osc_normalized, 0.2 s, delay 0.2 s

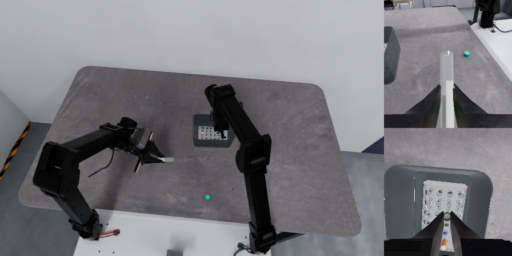R 435 -155 87, 4 -15 -99, -99 -12 -3, 9. L 260 75 115, -17 -90 -41, -98 19 -1, 16. Camera -113 -47 942, 54 2 -84, 7 -100 3

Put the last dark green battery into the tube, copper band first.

[-0.001, -0.001, -0.003, 0.000, 0.000, 0.000, 1.00, 0.000, 0.000, 0.000, 0.000, 0.000, 0.000, 1.00]
